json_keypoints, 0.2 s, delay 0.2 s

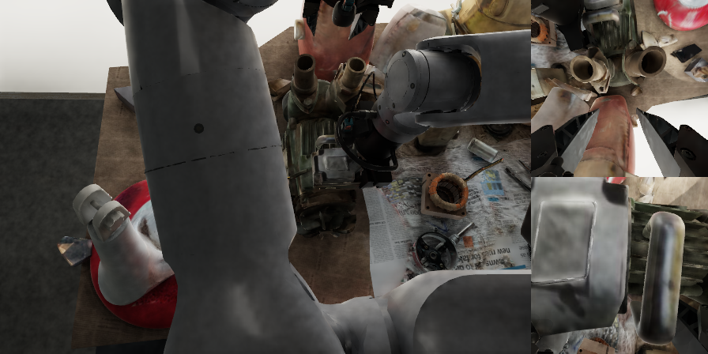R 324 28 90, -3 22 -98, 99 11 0, 70. L 502 72 224, 0 1 -100, 11 99 1, 55. Camera 2 200 838, 37 -3 -93, 0 -100 3
{"right": {"points": [327.6, 2.0, 207.0, 279.4, 23.1, 90.0, 369.3, 33.3, 89.8]}, "left": {"points": [502.2, 71.3, 343.8, 506.6, 109.7, 224.1, 498.2, 35.0, 223.4]}}

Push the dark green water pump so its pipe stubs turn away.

{"right": {"points": [327.0, -2.9, 222.1, 278.9, 18.4, 105.1, 368.5, 29.2, 105.1]}, "left": {"points": [502.2, 70.7, 343.9, 506.3, 108.2, 224.1, 497.9, 35.0, 223.6]}}
